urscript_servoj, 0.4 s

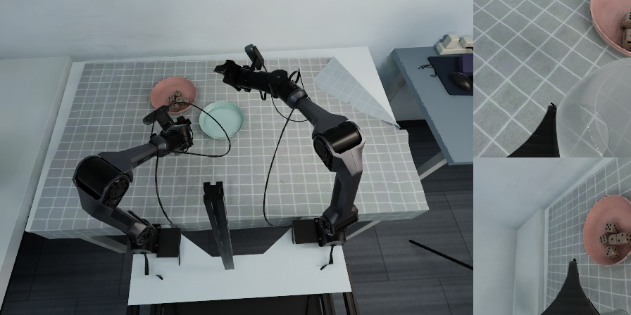R joints 24 108 -88 78 26 -16, 468 27 253, 56 75 -37, 3 -46 -89, 47. L joints -35 90 -50 56 51 -111, 338 230 122, 57 38 -73, 60 -80 4, 80. Camera -196 -7 937, 46 0 -89, -4 -100 -2
servoj([0.4216, 1.8924, -1.5321, 1.3612, 0.4617, -0.2728]) # right
rq_move(135) # right
servoj([-0.6115, 1.5773, -0.8719, 0.9802, 0.8928, -1.9411]) # left
rq_move(52) # left

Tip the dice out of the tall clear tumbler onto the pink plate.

rq_move(137) # right
servoj([-0.6120, 1.6007, -0.8392, 1.0090, 0.8815, -1.9832]) # left
rq_move(154) # left
